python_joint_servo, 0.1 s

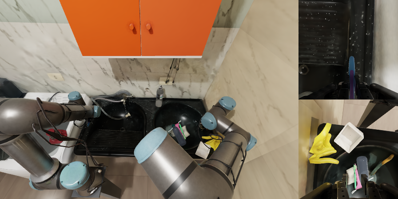R joints 40 -114 136 -114 -86 -56, 310 -439 202, 8 1 -100, -12 99 0, 33. L joints 92 -77 129 -142 -88 0, 433 463 62, 0 3 -100, -3 100 3, 12. Camera -120 -48 971, 67 0 -75, 2 -100 2
right.servo_j([0.705, -1.998, 2.377, -1.994, -1.499, -0.984])
right.gripper.move(0.033)
left.servo_j([1.597, -1.345, 2.250, -2.477, -1.541, 0.004])
left.gripper.move(0.012)

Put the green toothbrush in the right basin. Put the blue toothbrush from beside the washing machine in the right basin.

right.gripper.move(0.034)
left.servo_j([1.590, -1.379, 2.240, -2.437, -1.541, -0.004])
left.gripper.move(0.000)
